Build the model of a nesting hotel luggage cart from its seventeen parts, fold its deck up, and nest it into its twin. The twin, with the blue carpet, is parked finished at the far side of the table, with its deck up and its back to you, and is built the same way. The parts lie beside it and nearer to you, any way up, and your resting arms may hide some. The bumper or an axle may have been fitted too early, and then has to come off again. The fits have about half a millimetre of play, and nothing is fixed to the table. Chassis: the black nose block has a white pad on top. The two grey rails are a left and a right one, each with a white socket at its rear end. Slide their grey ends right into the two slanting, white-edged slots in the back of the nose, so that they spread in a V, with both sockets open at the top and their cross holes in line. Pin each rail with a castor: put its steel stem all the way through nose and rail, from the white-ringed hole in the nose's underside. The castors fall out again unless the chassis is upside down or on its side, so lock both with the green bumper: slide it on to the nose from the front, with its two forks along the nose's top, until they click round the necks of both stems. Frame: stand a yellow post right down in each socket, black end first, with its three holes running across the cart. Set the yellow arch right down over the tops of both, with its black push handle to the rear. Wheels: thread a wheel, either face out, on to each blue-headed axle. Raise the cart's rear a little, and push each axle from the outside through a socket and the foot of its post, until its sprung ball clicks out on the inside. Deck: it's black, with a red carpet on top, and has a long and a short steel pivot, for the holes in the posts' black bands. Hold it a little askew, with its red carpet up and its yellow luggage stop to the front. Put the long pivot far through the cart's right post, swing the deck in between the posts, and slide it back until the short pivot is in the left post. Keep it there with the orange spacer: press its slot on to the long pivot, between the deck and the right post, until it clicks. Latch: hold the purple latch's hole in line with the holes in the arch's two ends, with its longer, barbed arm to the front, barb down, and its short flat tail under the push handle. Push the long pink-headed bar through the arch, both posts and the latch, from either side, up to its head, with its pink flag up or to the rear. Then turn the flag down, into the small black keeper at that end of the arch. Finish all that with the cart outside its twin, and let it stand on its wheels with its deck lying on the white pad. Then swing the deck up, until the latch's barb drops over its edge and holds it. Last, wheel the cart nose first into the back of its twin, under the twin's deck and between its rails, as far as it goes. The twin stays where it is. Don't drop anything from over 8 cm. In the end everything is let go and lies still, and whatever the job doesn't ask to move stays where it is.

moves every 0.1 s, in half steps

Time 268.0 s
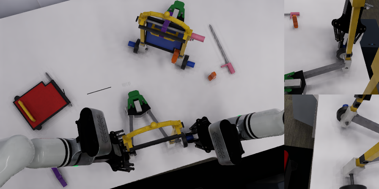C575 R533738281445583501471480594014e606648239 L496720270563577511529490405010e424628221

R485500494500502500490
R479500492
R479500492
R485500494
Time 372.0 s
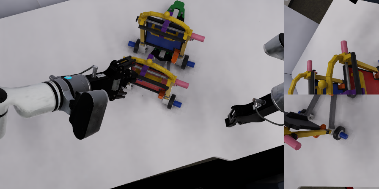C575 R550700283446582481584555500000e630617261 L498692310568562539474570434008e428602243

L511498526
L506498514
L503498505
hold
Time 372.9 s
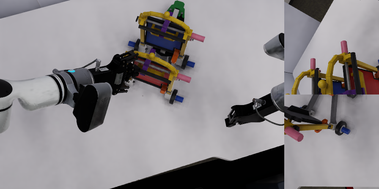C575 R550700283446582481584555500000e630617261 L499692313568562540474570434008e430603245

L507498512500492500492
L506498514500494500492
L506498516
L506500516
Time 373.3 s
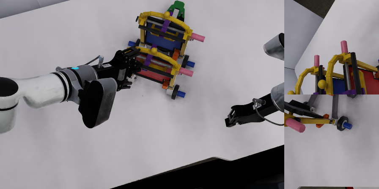C575 R550700283446582481584555500000e630617261 L500692316566562542476570433008e431603246

L504500516
L505500514
L506500516500502500492
L506500516500504500492
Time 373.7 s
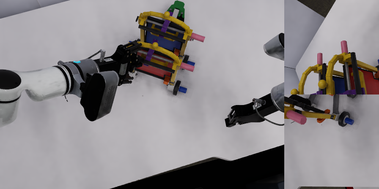C575 R550700283446582481584555500000e630617261 L501692319567562541476570433008e434604247

L506500514
L507500512500504500492
L506500514
L505500514500504500492
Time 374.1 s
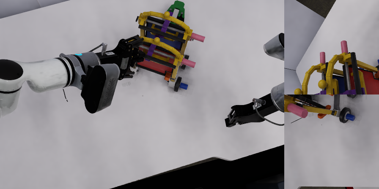C575 R550700283446582481584555500000e630617261 L502692322568562540475570434008e438606249

L504500507
hold
hold
hold
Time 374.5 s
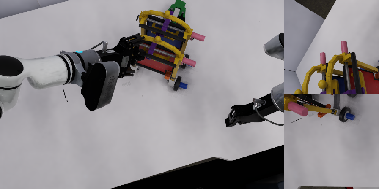C575 R550700283446582481584555500000e630617261 L502692323568562539474570434008e439607249

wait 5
L500500500500500500514
L500500500500500500512
L500500500500500500510
hold
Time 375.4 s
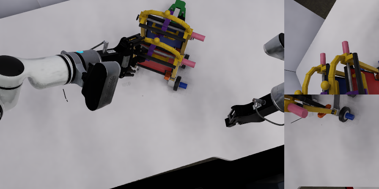C575 R550700283446582481584555500000e630617261 L503692323568562539474570434019e439606249

hold
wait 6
L485488494
L471476486
L456470478
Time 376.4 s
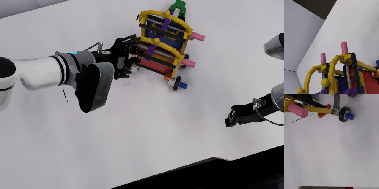C575 R550700283446582481584555500000e630617261 L499689320568562539474570434019e435603247

L452470470502496499500
L444474455501492496500
L435480443501488496500
L443486451501490496500
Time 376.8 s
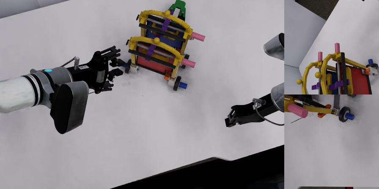C575 R550700283446582481584555500000e630617261 L489684311568560543479571433019e423598239

L456492465499490498500
L480494484
L493498494
hold
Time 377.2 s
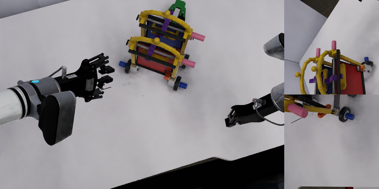C575 R550700283446582481584555500000e630617261 L485683308567560545482571432019e418596234

hold
hold
hold
hold
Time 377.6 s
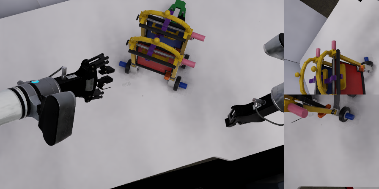C575 R550700283446582481584555500000e630617261 L485683308567560545482571432019e418596234

hold
hold
hold
hold
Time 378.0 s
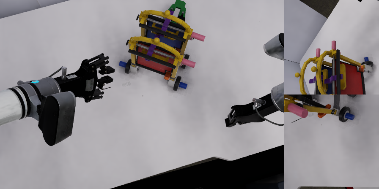C575 R550700283446582481584555500000e630617261 L485683308567560545482571432019e418596234

hold
hold
hold
hold
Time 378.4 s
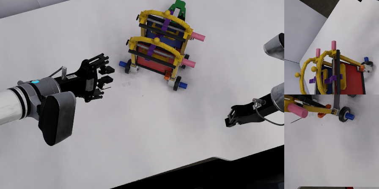C575 R550700283446582481584555500000e630617261 L485683308567560545482571432019e418596234

done
